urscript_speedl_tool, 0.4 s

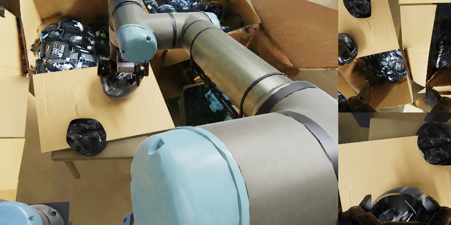R -16 661 435, 2 99 -14, -99 0 -13, 86. L -290 379 379, -2 88 47, -100 1 -6, 87. Camera 1000, 18 87 46, 98 -20 0

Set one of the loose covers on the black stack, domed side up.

speedl(in_tool([-0.006, 0.003, 0.008, 0.00, 0.00, 0.00]), a=5) # right
rq_move(34) # right
speedl(in_tool([0.000, 0.000, 0.000, 0.00, 0.00, 0.00]), a=5) # left
rq_move(1) # left
